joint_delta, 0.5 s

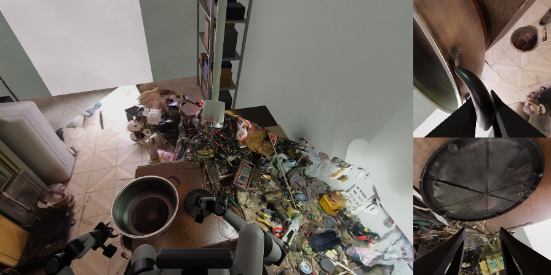R joints -8 36 -44 -121 -96 -21 -66, 438 -26 84, 53 9 -85, 19 96 21, 42. L joints 47 37 77 -119 -8 -79 -80, 231 417 189, 53 -21 -82, -58 61 -53, 16. Camera -128 -4 1200, 70 -4 -71, -2 -100 3

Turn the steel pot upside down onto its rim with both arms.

R359334503763460346589524 L500500500500500500500484
